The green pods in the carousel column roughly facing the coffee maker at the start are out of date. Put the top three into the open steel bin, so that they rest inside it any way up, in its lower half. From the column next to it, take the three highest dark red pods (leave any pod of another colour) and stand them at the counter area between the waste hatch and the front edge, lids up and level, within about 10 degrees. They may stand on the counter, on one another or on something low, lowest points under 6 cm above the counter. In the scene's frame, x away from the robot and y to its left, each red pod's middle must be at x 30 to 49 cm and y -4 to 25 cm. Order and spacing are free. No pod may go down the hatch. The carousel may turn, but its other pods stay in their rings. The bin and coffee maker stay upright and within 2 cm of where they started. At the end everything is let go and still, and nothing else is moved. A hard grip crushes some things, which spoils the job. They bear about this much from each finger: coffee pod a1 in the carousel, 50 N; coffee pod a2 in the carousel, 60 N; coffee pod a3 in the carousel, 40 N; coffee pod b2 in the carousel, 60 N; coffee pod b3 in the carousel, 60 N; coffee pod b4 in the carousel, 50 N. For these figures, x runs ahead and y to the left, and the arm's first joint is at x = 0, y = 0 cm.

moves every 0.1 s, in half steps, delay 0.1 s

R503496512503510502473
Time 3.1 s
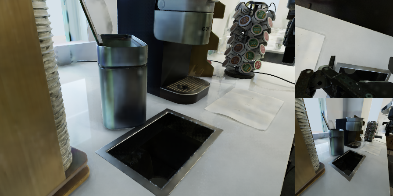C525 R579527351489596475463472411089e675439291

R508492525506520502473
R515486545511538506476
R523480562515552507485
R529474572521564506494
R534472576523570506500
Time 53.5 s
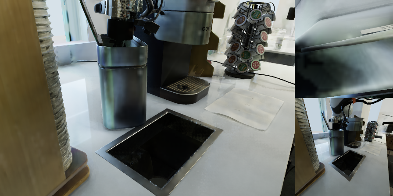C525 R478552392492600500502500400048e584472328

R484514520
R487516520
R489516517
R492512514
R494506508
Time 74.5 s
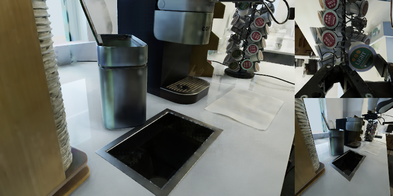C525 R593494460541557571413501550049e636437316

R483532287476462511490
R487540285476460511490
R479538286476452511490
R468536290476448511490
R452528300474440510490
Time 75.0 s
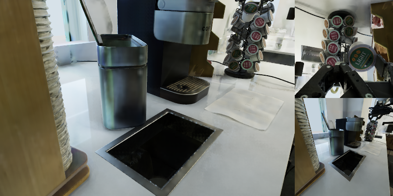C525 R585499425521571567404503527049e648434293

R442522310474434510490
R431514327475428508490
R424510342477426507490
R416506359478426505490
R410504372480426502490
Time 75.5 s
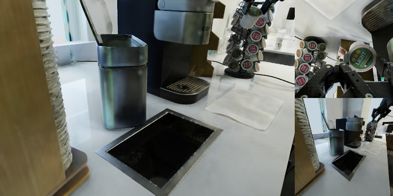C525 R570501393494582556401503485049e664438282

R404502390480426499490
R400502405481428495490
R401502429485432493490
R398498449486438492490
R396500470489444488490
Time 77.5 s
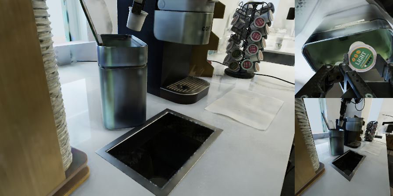C525 R489505381477597510496510401049e610444314

R436586551497492485490
R455598541494496488490
R469602532493500489490
R478600524492500491490
R484594520493502492490
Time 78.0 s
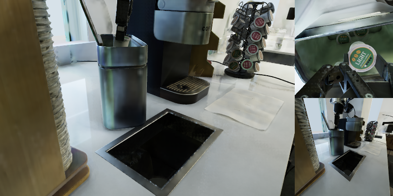C525 R481525386485599504501505400049e594457320

R486592517495502493490
R486590514
R485590516497502498490
R482580516
R482570519
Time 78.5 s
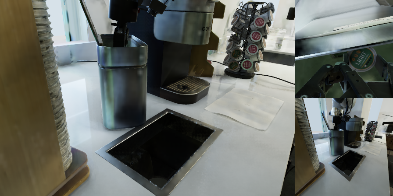C525 R480543385491600499502499400049e588464323

R484548520503502502490
R488530518
R489510517502504504490
R491498518503504505490
R491494518503504505490
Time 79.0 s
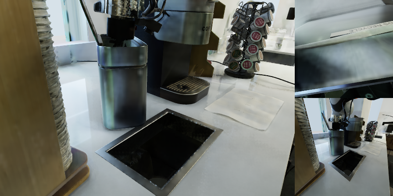C525 R479551385492600498502498400049e586467325

R492494519503504505490
R493494518503504505490
R493496518505502504490
R493496515
R495498509
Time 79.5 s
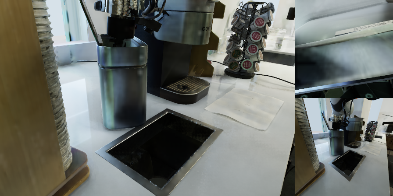C525 R478550387491600499501499400049e586467325

R498500506
hold
hold
hold
hold
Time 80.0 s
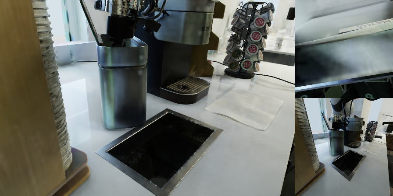C525 R478550387490599500501500400049e586467325

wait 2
R502500501501502498514
R502500501500502500514
R500500500500502500514
R500498500500502500505
hold
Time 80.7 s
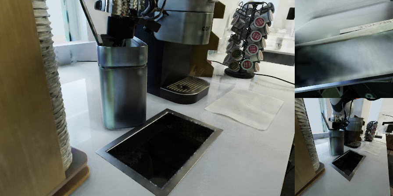C525 R478550388490599500501500400063e586467325

hold
hold
hold
hold
hold
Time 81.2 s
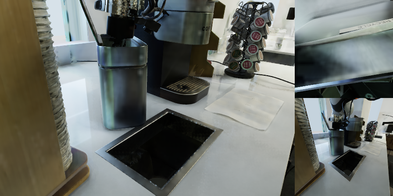C525 R478550388490599500500500400061e586467325

hold
R503472500502500501500
R507444501
R511402499505500504500
R521372496505500504500
R529346492506500505500
R536332487508500506500
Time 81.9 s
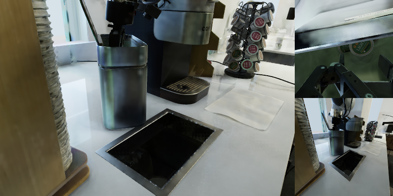C525 R477535389486599504500504400061e589463324

R543326481510502510500
R552326473511504512500
R592362458509512515500
R595418455503512510500
R629450444500520516500
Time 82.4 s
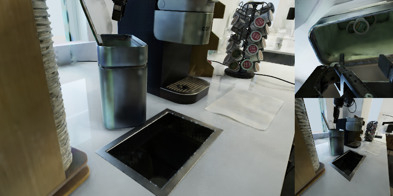C525 R482504388476596514495513401061e602450318

R658482437498534519500
R691500427497546520500
R713510416492556519500
R725526408486560517500
R723540410486562517500
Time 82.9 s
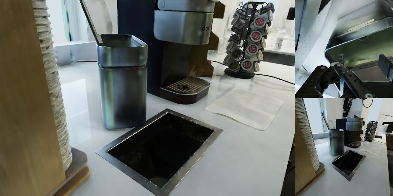C525 R508497383472593524463513408061e630437309

R711538418489562520500
R699532436495564522500
R693528454500566523500
R686532479505566522500
R679534497507566521500
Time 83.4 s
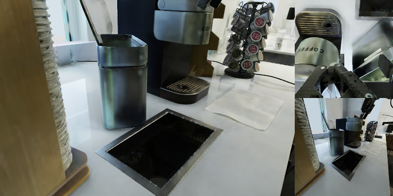C525 R541500377474590534427505431061e660436297

R670540518511568519500
R665544534515568517500
R657548554517570514500
R651552567520570511500
R647554585522568507500
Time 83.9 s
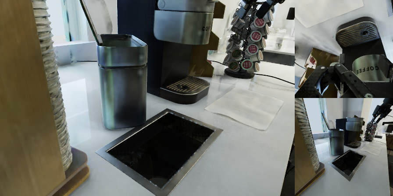C525 R570506386485584552404501470061e672440281

R645556598523568506500
R638558610525560504500
R633560619526554503500
R618562630526542500500
R607566642525534497500
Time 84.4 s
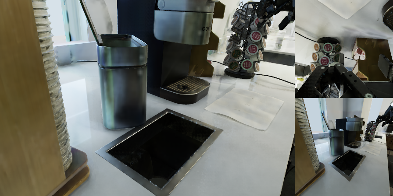C525 R596513408506573568400500509061e661439276

R591566652525520497500
R577566664524510496500
R565564672522500497500
R554560676521496499500
R532548636514494501500
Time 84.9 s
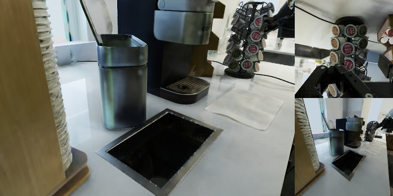C525 R613522435514558580401502516061e646435292

R520548629512494502500
R514546626513494503500
R514546626514496501500
R520552629514498501500
R519550615511500499500
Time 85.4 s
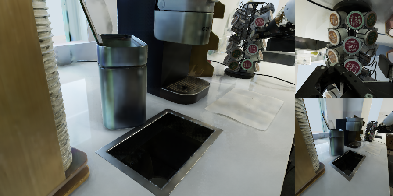C525 R617530456511550586401500512061e642436315

R515546599508500499500
R510534574507502498500
R509522553506502499500
R508510532
R506502518
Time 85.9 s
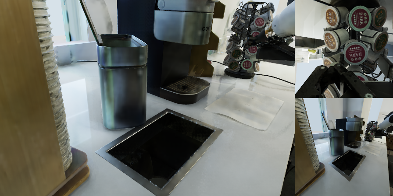C525 R618537469510547588401499512061e641440329

R507498511
R508498506
R509498505
R509500505
R507500503
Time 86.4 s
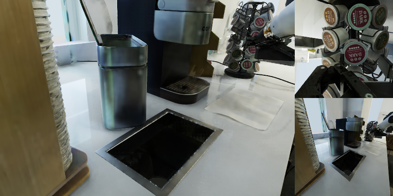C525 R619536470511546588401499512061e641440330

R506502502
hold
hold
hold
hold
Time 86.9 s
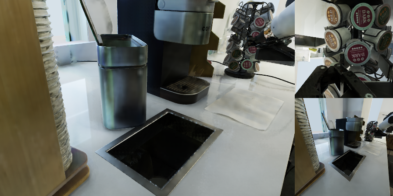C525 R620536470511546588401500513061e641441330

hold
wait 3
R505504509
R509510520500498500500
R510514529
R508518532
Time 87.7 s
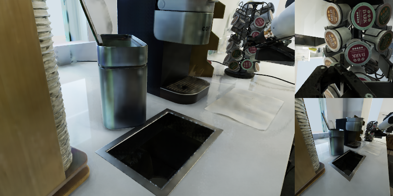C525 R620537472511545589401500512061e641441332

R503516528
R503514522
R500508516
R501504508
R501502506
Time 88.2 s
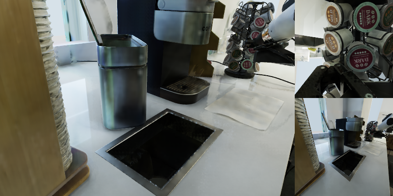C525 R621539475511545589401500512061e640443335

hold
hold
hold
hold
hold
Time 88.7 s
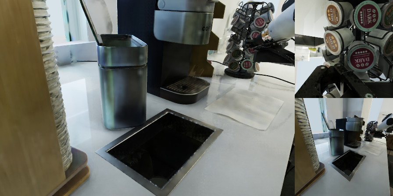C525 R621539476511545589401500513061e640443335

hold
R496500499
R496500499
hold
hold
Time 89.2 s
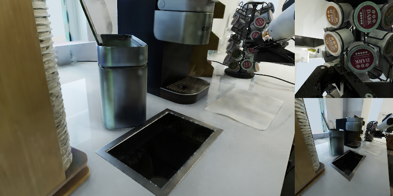C525 R621539476511546588401500512061e641443336

R501500498498500499478
R501500498498500499478
R501500498498500499481
R503500500498500499490
R503500500500500500491
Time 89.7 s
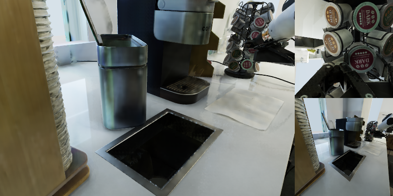C525 R621539475510546588401499512049e640443336

R503500500500500500491
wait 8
R497498498504502498490
R495496493510506497490
R491496493512514497490
R486496492515520497490
R483496492515524497490
R482496491515526497490
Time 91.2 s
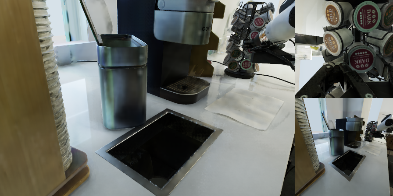C525 R619539476516541590402499518049e639443336

R486498492512528494490
R489500491512528494490
R492502491508528493490
R492504491507528495490
R496504492504524495490
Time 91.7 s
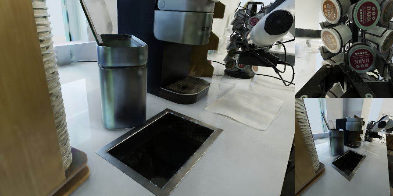C525 R616538476529535589405498532049e636444336

R497502495502520494490
R499500492502514494490
R497496488502510494490
R496494479504508495490
R495492471504508495490
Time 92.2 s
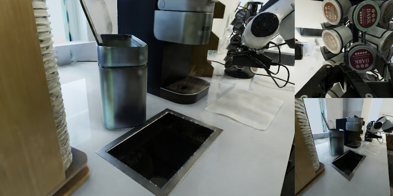C525 R614538475535534588407499537049e634445337

R494490462502506494490
R493486454501506496490
R492480445501506496490
R493474438502506497490
R497472439501506496490
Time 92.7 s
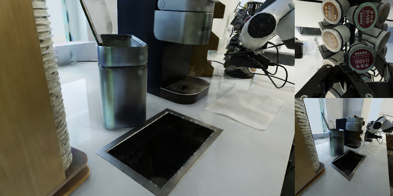C525 R610538472535533588407499538049e633444335

R502474446501506496490
R509478456501506496490
R513482464501506496490
R514488470501508496490
R514490473501508496490
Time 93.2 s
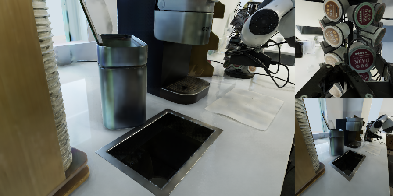C525 R609535468535533588407498537049e633442331

R513492474501506496490
R512490476501506496490
R509490479501504496490
R505492484
R505494491
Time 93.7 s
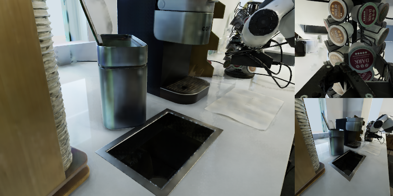C525 R610534465538531587408500540049e634441330

R504498498
hold
R502502504
R501504506
R501504506
R499504504
R499504504
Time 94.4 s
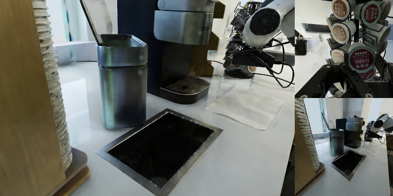C525 R611534465538531587408500540049e634441329

R496504505
R496504505
R496504505
R496504505
R496504505
R496502505
R496502505
R496500505
R498498503
R498498503
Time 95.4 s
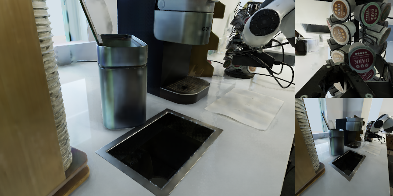C525 R611534465538531587408500540049e634441329

hold
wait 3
R490492474493500502490
R479482450489500504490
R462462406480496509490
R451442369473492512490
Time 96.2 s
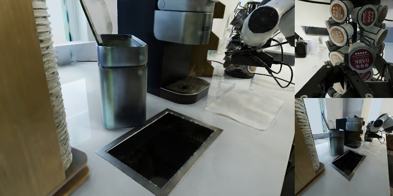C525 R607534462537536585408500540049e635440325

R448430331464486513490
R449422308460484514490
R451430295459482513490
R454440289457482512490
R454460289458484510490
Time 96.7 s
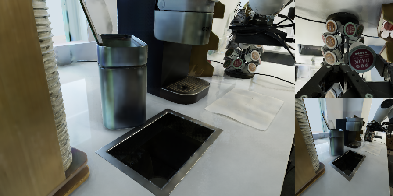C525 R593523435524561575405499531049e642435303

R452478290458486510490
R455498293458492508490
R457512297459496506490
R456524301459500506490
R454530307461502504490
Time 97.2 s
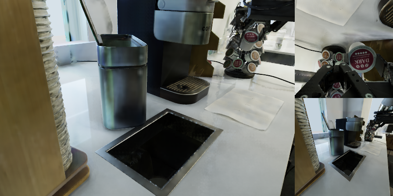C525 R577520400512580558403497525049e653435285

R453536312462504503490
R451540315462504503490
R450542316462506503490
R450544319463508504490
R447544322465510503490
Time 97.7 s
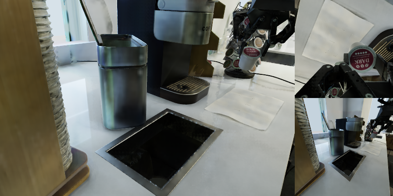C525 R563527366507593536403498524049e658436283

R446544324466512504490
R446550331466512504490
R445558338468512502490
R449572352469512501490
R449582365469512501490
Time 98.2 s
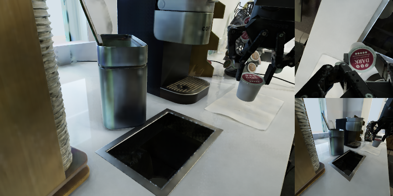C525 R551535335502599516403498526049e657436285

R453592386473510502490
R458602402476510501490
R473608428482508501490
R485608445486508499490
R499598466491508498490
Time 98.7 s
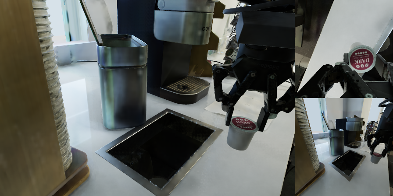C525 R541550319499600502404499527049e648434291

R506588479495508496490
R510570485497508498490
R513556487500508497490
R513540490500508497490
R513530490501508498490
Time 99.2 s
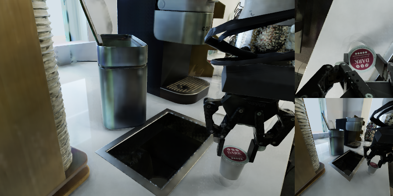C525 R540562317499600499404500527049e640434295

R515520491502508497490
R516516492502508497490
R518512494502508497490
R517510495502508497490
R517510495502506497490
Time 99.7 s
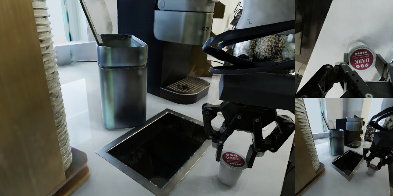C525 R540563316499600499404499528049e639434296

R517510495502506497490
R515508497502506497490
R512506502
R506500505
R503498505
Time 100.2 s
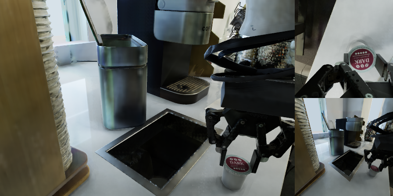C525 R542565315501600499405501531049e639434295

R502496504
R502496501
R500496500
R500496500
hold
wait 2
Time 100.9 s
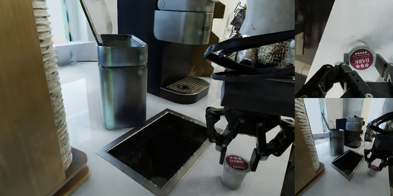C525 R542565316500600500405500531049e639434295

hold
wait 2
R501500498500498500514
R501500498500498500513
R501500498500498500513
R501500498500500500505
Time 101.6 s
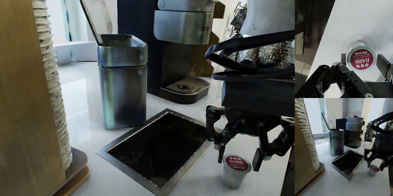C525 R542565316500600500405500531062e640434295

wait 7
R498474499
R500448500
R504418508501500498500
R509396515502500497500
R522374540512500494500
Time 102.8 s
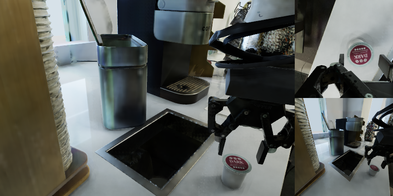C525 R542557317500600502405500531062e645434292

R534362566519498492500
R551362600526498490500
R562368624530500488500
R572386644530498488500
R579402655528496487500
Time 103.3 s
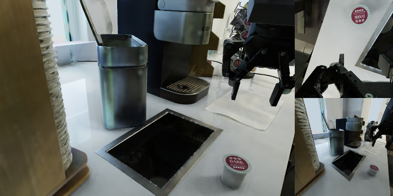C525 R550534333504598520405498531062e657436284

R581418662527494486500
R583430666527494486500
R583436666527492486500
R583438666527492486500
R580440666526492487500
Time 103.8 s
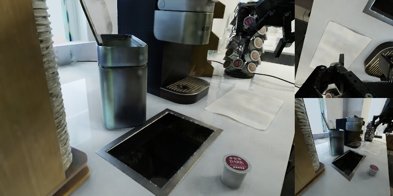C525 R566520364511591540404499529062e661437279

R574442670527492488500
R572446673529494490500
R569452676529494490500
R567460679527498488500
R563468684527500488500
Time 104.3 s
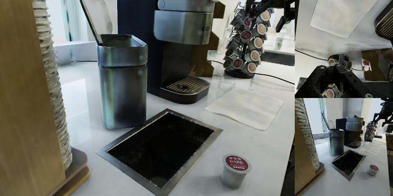C525 R581510394515580558404498528062e659437278

R560482691526504487500
R555492697526510487500
R548512702527518488500
R540526706527524488500
R533542708527528488500
